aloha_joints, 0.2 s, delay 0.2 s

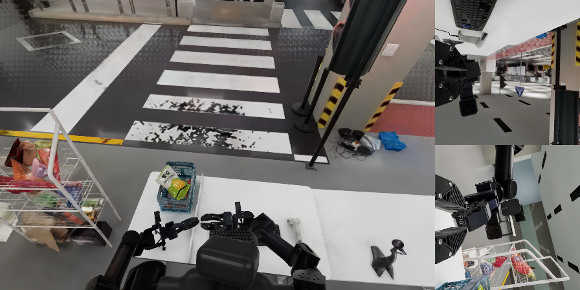R joints -37 -24 64 -71 -49 -10 55, 386 119 236, -11 99 -1, 97 10 -21, 24. L joints 3 42 -5 -86 110 62 -26, 388 158 236, 44 -90 0, 4 1 100, 9. Camera -101 31 1332, 69 3 -72, 6 -100 2
[0.050, 0.741, -0.087, -1.499, 1.924, 1.073, -0.453, 0.09, -0.642, -0.419, 1.123, -1.241, -0.849, -0.172, 0.952, 0.25]

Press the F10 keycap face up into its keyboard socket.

[0.042, 0.752, -0.094, -1.472, 2.053, 1.109, -0.319, 0.00, -0.643, -0.388, 1.127, -1.199, -0.791, -0.252, 0.947, 0.25]
